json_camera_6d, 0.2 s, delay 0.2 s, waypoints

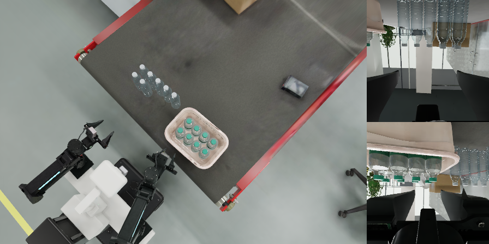R -71 159 1241, 47 -67 57, -86 -49 13, 50. L -409 29 1305, 72 -64 28, -69 -70 18, 84. Camera 1488, 0 -23 -97
{"right": {"position": [-0.071, 0.159, 1.241], "rotation": [-0.187, 0.553, 0.812, -0.862, -0.488, 0.134], "gripper": 0.050}, "left": {"position": [-0.409, 0.029, 1.305], "rotation": [-0.079, 0.326, 0.942, -0.695, -0.696, 0.182], "gripper": 0.084}}

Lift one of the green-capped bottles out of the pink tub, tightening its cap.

{"right": {"position": [-0.057, 0.100, 1.255], "rotation": [-0.196, 0.554, 0.809, -0.867, -0.483, 0.121], "gripper": 0.046}, "left": {"position": [-0.409, 0.029, 1.305], "rotation": [-0.079, 0.326, 0.942, -0.695, -0.696, 0.182], "gripper": 0.084}}
